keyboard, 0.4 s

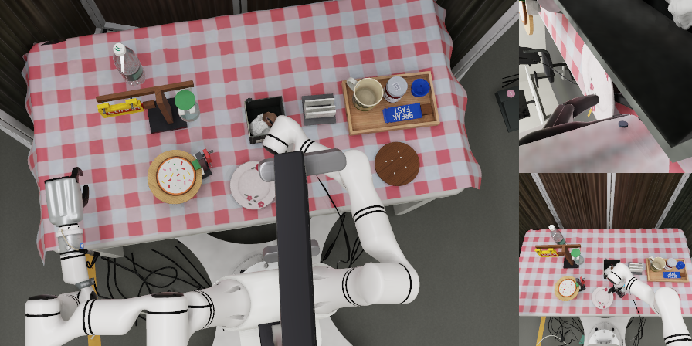R 24 1783 305, -66 57 -49, 45 82 35, 17, tips 2 79 128, 4 121 134, -8 89 82, -26 88 79, -46 93 78. L -441 1598 254, 17 81 55, -21 -52 83, 25, tips -3 71 131, -1 119 138, 9 85 83, 27 86 78, 45 93 75. Camera 1814, 0 99 17, 100 0 0

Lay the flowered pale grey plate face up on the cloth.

R> d5 w4 z7 L> z5
